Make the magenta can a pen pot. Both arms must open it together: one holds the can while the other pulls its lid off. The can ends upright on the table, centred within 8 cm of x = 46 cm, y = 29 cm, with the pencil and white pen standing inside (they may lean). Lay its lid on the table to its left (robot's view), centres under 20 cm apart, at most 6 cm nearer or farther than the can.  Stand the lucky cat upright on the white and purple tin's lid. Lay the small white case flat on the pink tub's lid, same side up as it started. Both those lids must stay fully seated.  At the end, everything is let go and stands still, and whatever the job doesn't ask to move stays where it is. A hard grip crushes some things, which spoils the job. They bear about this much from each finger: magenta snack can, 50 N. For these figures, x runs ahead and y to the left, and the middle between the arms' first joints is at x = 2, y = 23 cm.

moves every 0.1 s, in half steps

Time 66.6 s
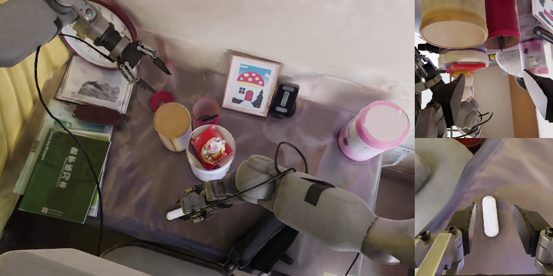C573 R478751271440579486474498597040e589645240 L471715350573550453554499584059e383634311

R491540505499486492500
R493530505501490496500
R497524503
R500522500
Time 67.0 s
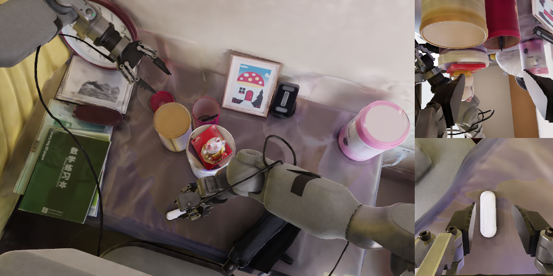C573 R476757272443581483468498595040e585648245 L471715350573550453554499584059e383634311

R499520496
R499518498
R499518496
R499516496
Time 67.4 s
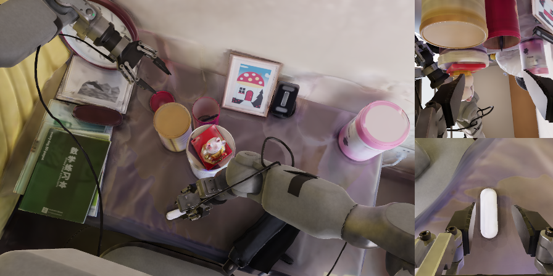C573 R476760272443581483469498595040e584649246 L471715350573550453554499584059e383634311

R499514496
R499510498
R499504498
hold
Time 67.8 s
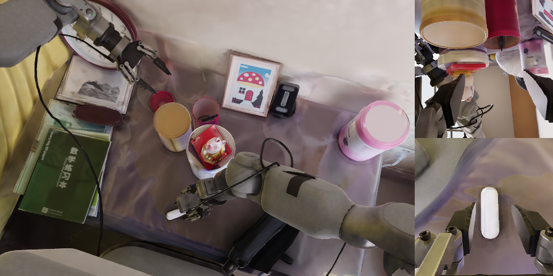C573 R476762271443581482469499595040e583650246 L471715350573550453554499584059e383634311

hold
R497518497500498500500
R494532496498496501500
R495538493
R501536496
